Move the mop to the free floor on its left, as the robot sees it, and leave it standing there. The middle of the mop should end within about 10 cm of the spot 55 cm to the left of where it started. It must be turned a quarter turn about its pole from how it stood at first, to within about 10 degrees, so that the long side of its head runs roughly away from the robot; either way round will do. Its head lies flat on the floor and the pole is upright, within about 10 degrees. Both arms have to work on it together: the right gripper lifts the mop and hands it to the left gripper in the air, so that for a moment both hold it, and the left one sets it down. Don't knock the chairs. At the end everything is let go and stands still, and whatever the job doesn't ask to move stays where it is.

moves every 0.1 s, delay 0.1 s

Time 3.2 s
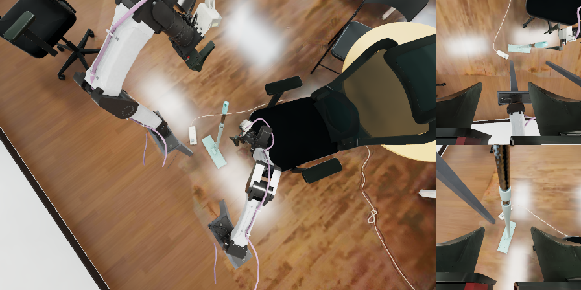C580 R526735305428536559565508575087 L480630346537589528555503417087

R493502497500497502500
R495503497
R497502498
hold
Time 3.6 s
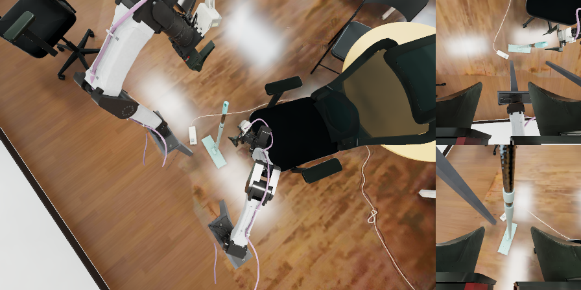C580 R525736304426535557563509577087 L480630346537589528555503417087

hold
hold
R497504504501501502500
R493508508503501504500
R483513513504501508500
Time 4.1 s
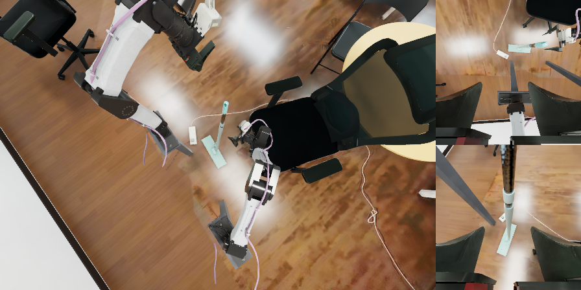C580 R524736305426533558563506577087 L480630346537589528555503417087

R476516517503501512500
R471511522502501514500
R471505524501502515500
R482498518498502512500
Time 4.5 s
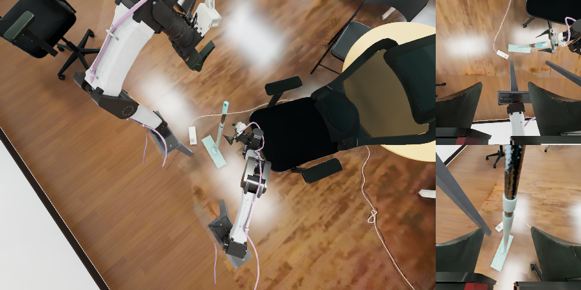C580 R516743311423520561562501578087 L480630346537589528555503417087

R485496517496503510500
R489493521498503507500
R489492523500504505500
R493494518500504503500
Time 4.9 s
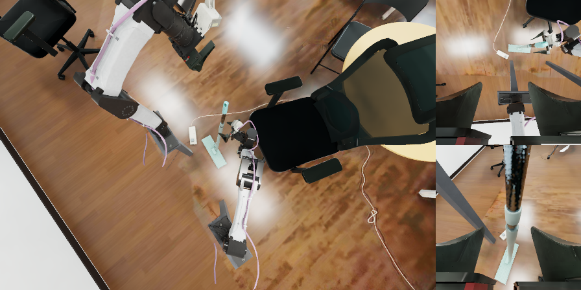C580 R508744315421513559561508579087 L480630346537589528555503417087

R495494517500504502500
R498494518500505501500
R498493519501505501500
R497494518501505500500
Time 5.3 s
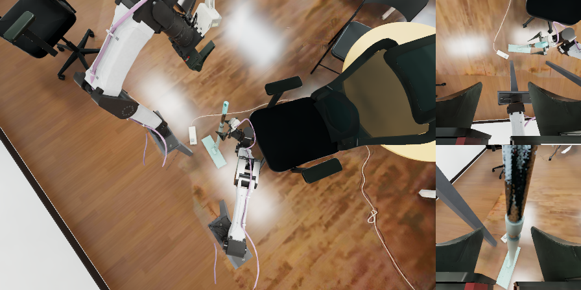C580 R505745317420512559560509579087 L480630346537589528555503417087

R500495514500504500500
R501496514500504500500
R501495515501505500500
R502494514501505500460
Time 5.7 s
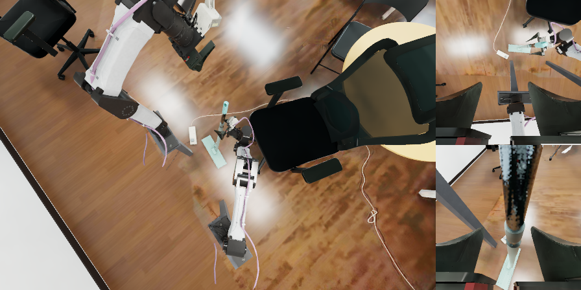C580 R504745319420512559560509579087 L480630346537589528555503417087

R502494512500504500460
R504493511501504500460
R506493511501504500460
R505494510501504501460
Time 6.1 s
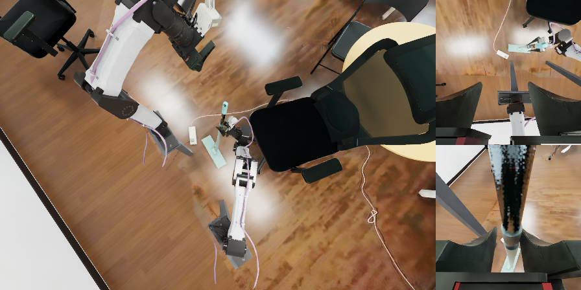C580 R503745319421513560561509579033 L480630346537589528555503417087

R504494509501503501474
R504494508501503501474
R504494506501503500474
R503492505
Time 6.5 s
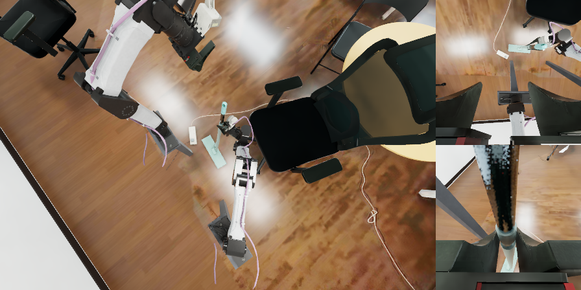C580 R503745320422513561562510578027 L480630346537589528555503417087

R503489505
R502489504
R502490503
R502490503
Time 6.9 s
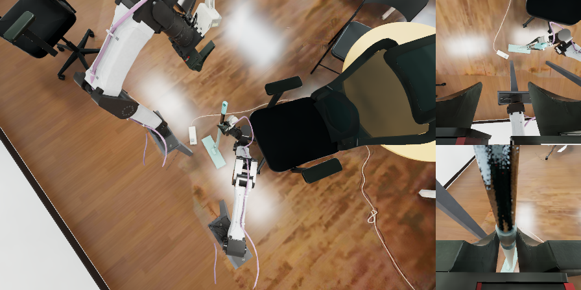C580 R504745321423513562563510577027 L480630346537589528555503417087

R501490503
R502489503
R502490503
R501490503
R501490503
R501490503
R501490503
R501490504
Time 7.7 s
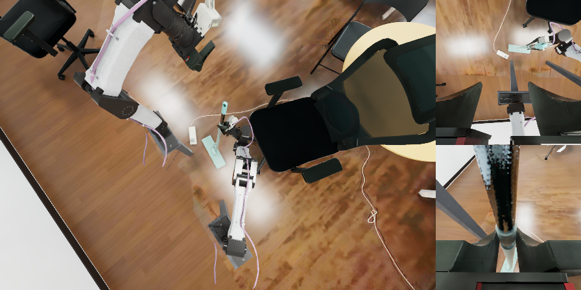C580 R504745320423513562564510577027 L480630346537589528555503417087

R501491504
R501491504
R501491504
R501491504
R500491504
R500491503
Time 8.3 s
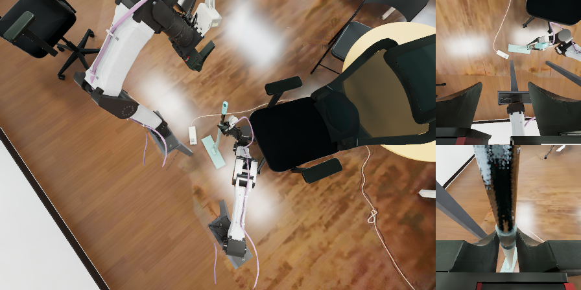C580 R504745320423514563564510576027 L480630346537589528555503417087

R500492503
R499492502
R499493502
R499495501
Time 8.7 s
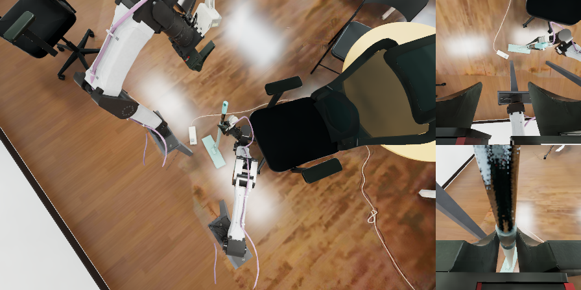C580 R504745321424513563564510576027 L480630346537589528555503417087

R499496501
hold
hold
hold
R499496499 L502500498
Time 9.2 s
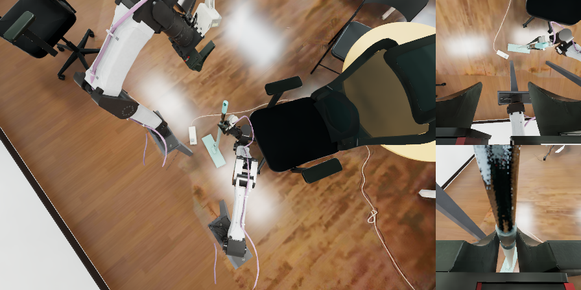C580 R504744321423513563564509576027 L480630346537589528555503417087

R500492500 L503500496
R500484500 L508501491501498499500
R500476500 L512501487502497498500
R500469500 L513500484503496497500
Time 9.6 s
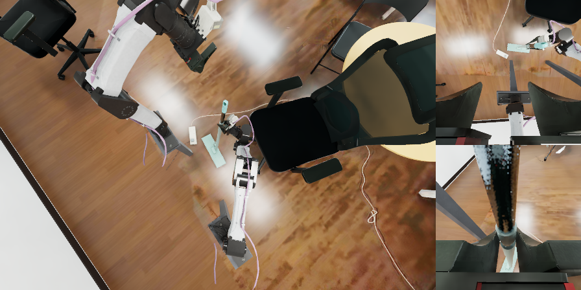C580 R504741321423513563564509577027 L482631345536589527555503416087

R501466501500501501490 L512496482504495496500
R503465502499504501490 L511494482505494496500
R504467502499507501490 L511494483505493496500
R507472503498512501490 L511496484505493496500
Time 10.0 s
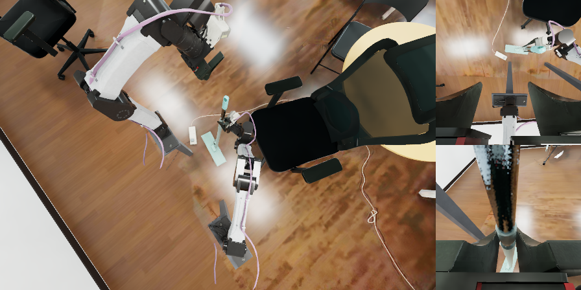C580 R504728322423512563564508576027 L487632338537588529556505417087

R510477504498515501490 L511497485505492496500
R513485506497519500490 L511496485505492495500
R514491508497521500490 L511495486506492495500
R514498509498523500490 L511495486506492495500
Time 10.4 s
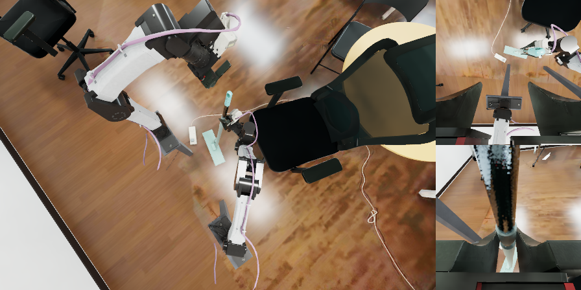C580 R507719323432512572573508568027 L493633333537587534558507419087

R513502510498524500490 L511495486506491495500
R514504510498525500490 L511496487506491494500
R515503510498526501490 L512496488506491494500
R517501510499527501490 L512497488506491494500
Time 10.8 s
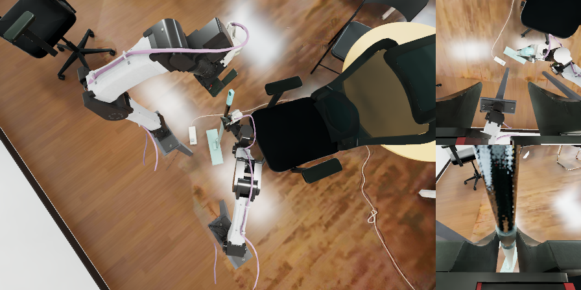C580 R509719324447514584585508552027 L497634327538584539562509422087

R518499510500527501490 L513497489506490494500
R519498510500528500490 L514498489506490495500
R521496510501528500490 L515500490506490495500
R522496510501529500490 L517501490507490495500
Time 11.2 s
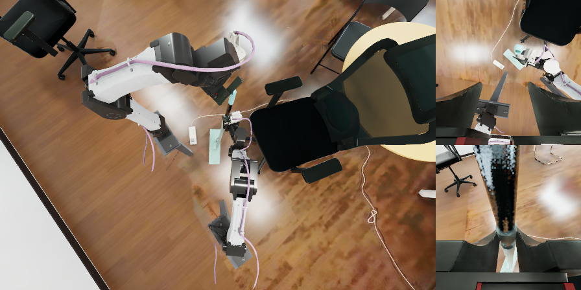C580 R512721326467516593594508532027 L502634321539580545566510426087

R523495509501530500490 L517500491508489494500
R523495507502531500490 L517500491508489494500
R524494506502531500490 L518500492508488493500
R520494504502524500490 L513498497507490493500
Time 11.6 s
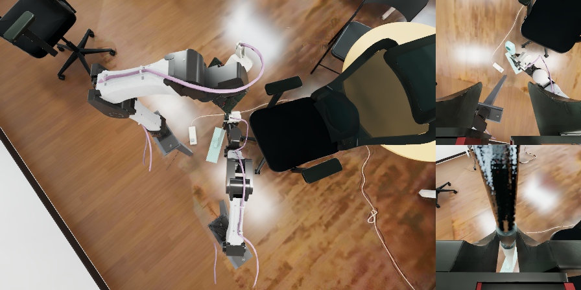C580 R516721328493517598600507506027 L507636315537576554572513432087

R520494502502524500490 L513496499507490492500
R519494500502523500490 L512495499508490492500
R516494500502522499490 L513497498508491494500
R511494499502521499490 L512498499508491494500
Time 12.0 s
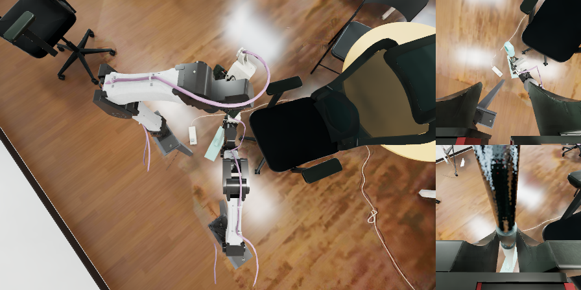C580 R518721328509517598599506490027 L510637313536572560577514437087

R508494498502521499490 L511496501508491493500
R506493497502521499490 L510494502508491492500
R507491499503517500490 L507493503506493493500
R508490499504517500490 L506495504507493493500
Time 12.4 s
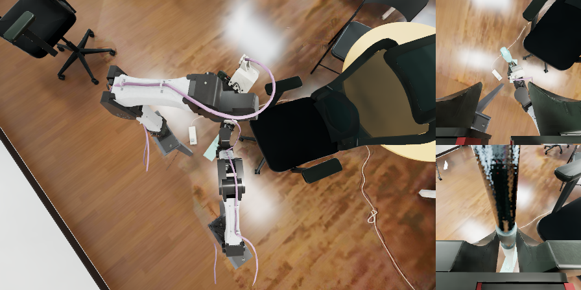C580 R518722327523518596597504476027 L513638312534567566581515443087

R509489500504518500490 L506495505507492493500
R508489501504517499490 L506497504507493494500
R506488502504514499490 L505499505506494495500
R507489503504511499490 L503498504505496496500
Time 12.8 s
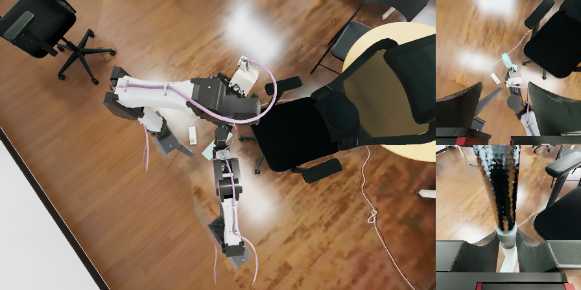C580 R517722326534518592594503465027 L515638313533562572585513450087

R508489504504509499490 L502497503504498497500
R508490504504508499490 L502497502503499498500
R506490504504507499490 L502498501503499499500
R505492504503505499490 L501498501503499499500
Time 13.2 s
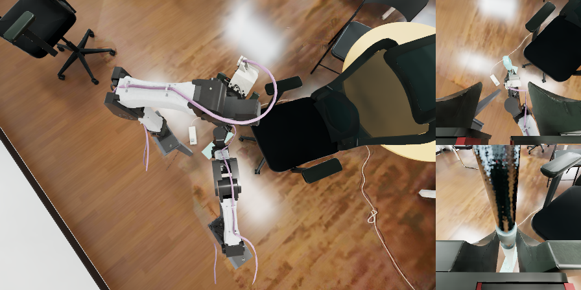C580 R519721326539517591592504460027 L515638314533560573586513451087

R503496502502503499490 L501498501
L501499501
R500504498
R499506498
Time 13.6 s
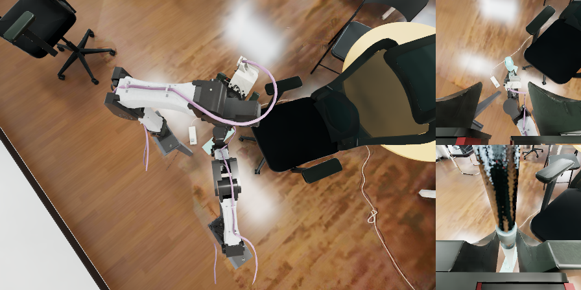C580 R520718327541514590590505458027 L515637314533558575587513452087

R499506498
R499506499
R500506499
R500505499
R500505499
R500505499
R500505499
R500505499
R500505499 L500506499
R500505499 L499512498
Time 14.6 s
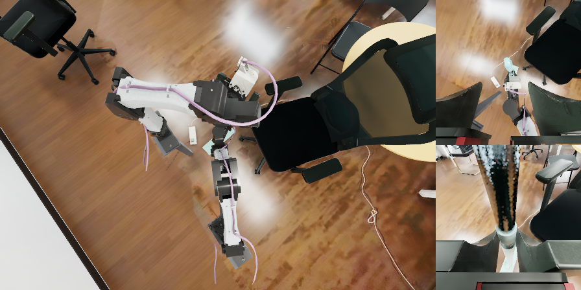C580 R520718327541514590591504458027 L515637314533558575587513452087

R500505499 L496524498499501500500
R500505499 L494530499
R500504499 L493531503499501498500
R500504499 L494528505499501497500
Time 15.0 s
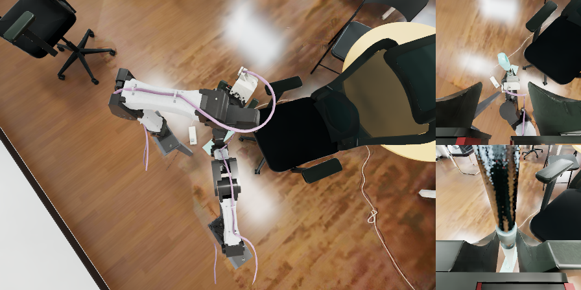C580 R520718327541514590591504458027 L516648313533558575587513452087

R500502499 L495527511498501498500
L497527515
L499525522499501500500
L501523525
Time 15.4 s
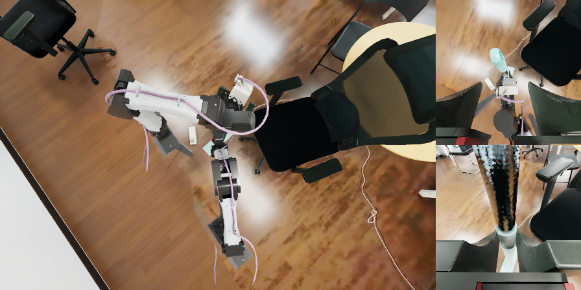C580 R520719327541514590591504458026 L518659316536557574587508452087

L501519525499502502500
L501515523499503503500
L500512518499503503500
L500512515499503504500
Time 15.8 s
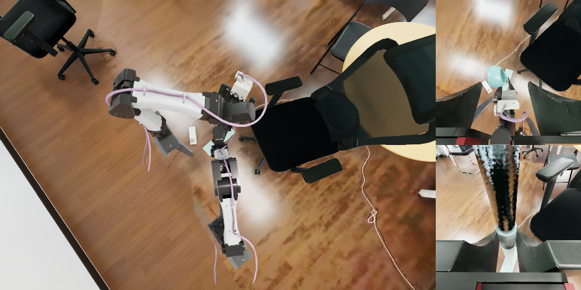C580 R520719327541514590591504458026 L521665323537556574588506452087

L500512513499503504500
L500513512499502504500
L499512509499502504500
L498511507499502504500
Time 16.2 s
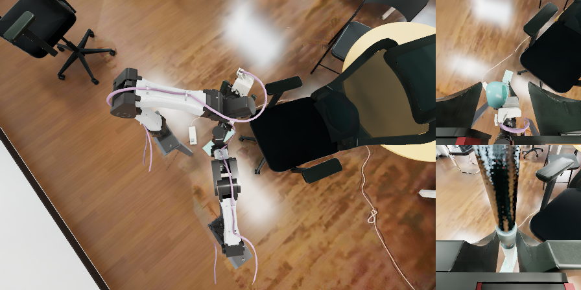C580 R520719327541514590591504458026 L522667327538556574587506451087

L499509507499501503500
L498508506499501503460
L497507505499501503460
L497505504499501503460
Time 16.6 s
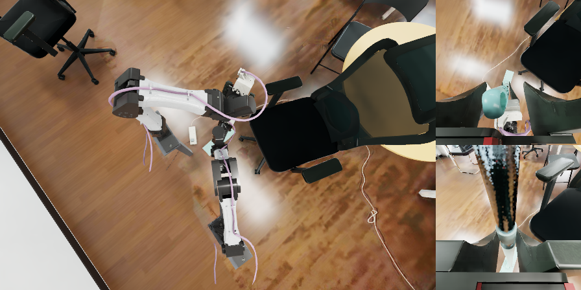C580 R520719327541514590591504458026 L523669328537557573587507451059

L497505504499501502460
L497505504499501502461
L496505503499501503477
L496505502499501503477
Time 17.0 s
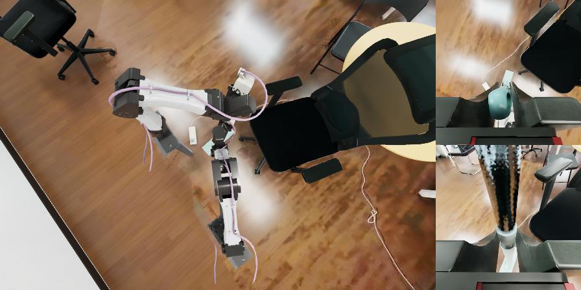C580 R520719327542514590590504457026 L523669328538557573587506451024

L496504502499501503477
L497499501
L497494501
L497494500
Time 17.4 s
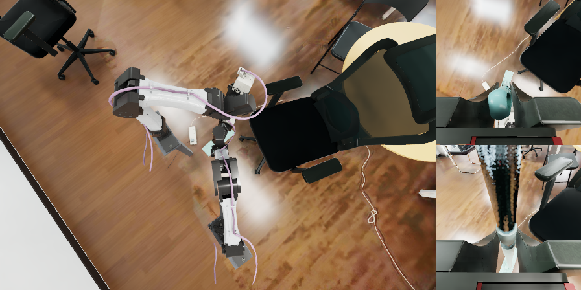C580 R520720327542515590590503457026 L523669329537558573587506451024

L499493500
L500493500
L500492500
R502499500 L500492500
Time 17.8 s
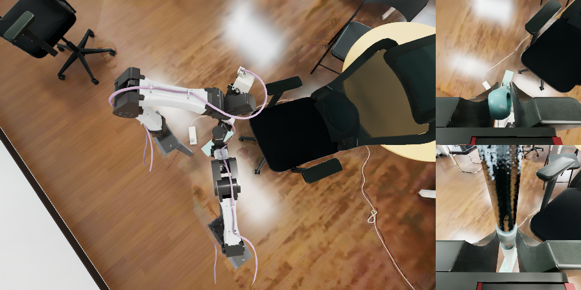C580 R519720327541515590591503458026 L522669329537558573587507451024

R502499500 L501492500
R503500500 L502493500
R503501499 L502494500
R502501499 L502494500
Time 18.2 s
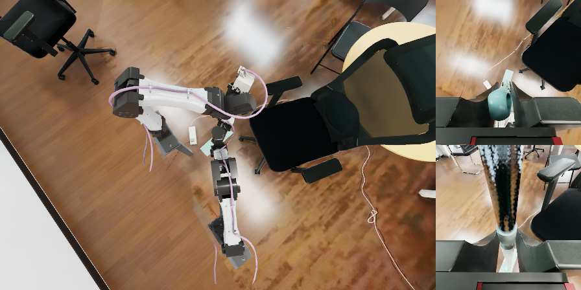C580 R518719327540514590591504459026 L522669329536559572587507451024

R501502499 L501495500
R501502499 L501495500
R501502499 L501496500
R501502499 L501496500
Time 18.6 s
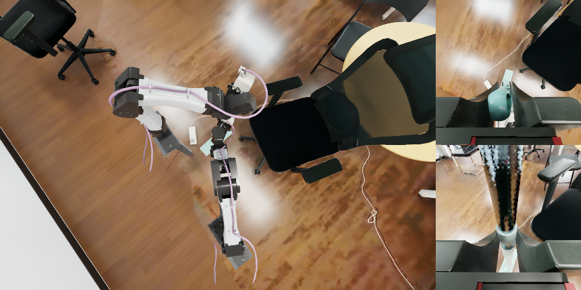C580 R518719327540514591591504459026 L522669329536559572586508450024

R501502499 L501496500
R502502499 L500496500
R502502499 L500497500
R501502499 L500497501
R501502499 L500497501
R502502499 L500497500
R501501499 L500497501
R501501499 L500497501
R501502499 L500497501
R501501500 L500497501
L500497501
L500497501
R501501499499500500540 L500497501
R501501499499500500540 L500498501
R499501494499500500540 L500498501
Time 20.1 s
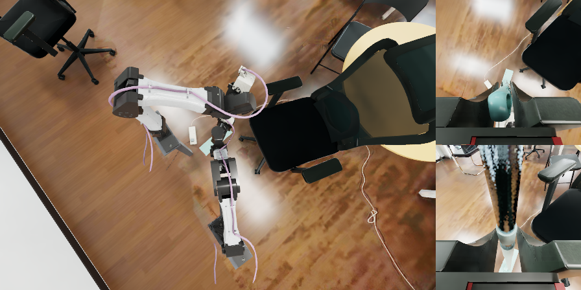C580 R518718327540513591591505459048 L522669329537559572586509449024

R497503489499501500523 L500498501
R492505477499501500518 L500497503500497496490
R487504469499500500508 L500497505500497495490
R484505462 L496497510500497495490
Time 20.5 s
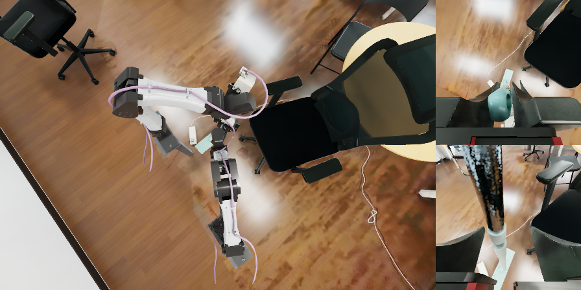C580 R519716324541513590591505458086 L521669329536560571584512447024

R477503461 L492498516500498496490
R477503464 L484501523500498497490
R480504467 L479505526
R487505473 L474509530500501503490
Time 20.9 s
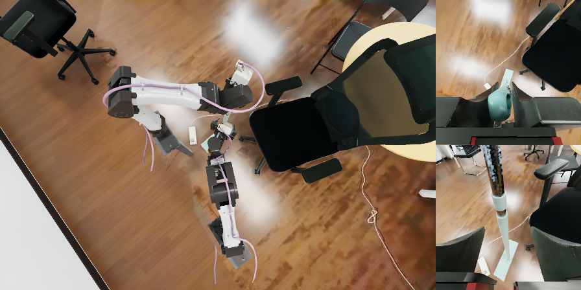C580 R513715313540513591591505459086 L520666334539557572586506449024

R490506479 L471512531500503505490
R493506486 L470513532500504506490
R494507490 L471512531500505506490
R495506492 L474511530499506505490
